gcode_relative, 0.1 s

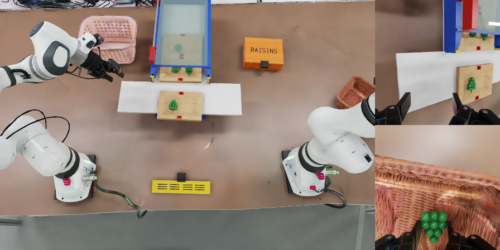R 242 -931 43, 0 -1 -100, -59 -81 1, 40. L 328 300 268, -3 -53 -85, -5 -85 53, 66. Camera -304 -4 1267, 38 1 -93, -2 -100 -1

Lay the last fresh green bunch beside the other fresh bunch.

T1 G91 G1 X0.1 Y0.0 Z22.9 A0.0 B0.0 C0.0 S40.2
T2 G91 G1 X0.0 Y0.0 Z0.0 A0.0 B0.0 C0.0 S65.4
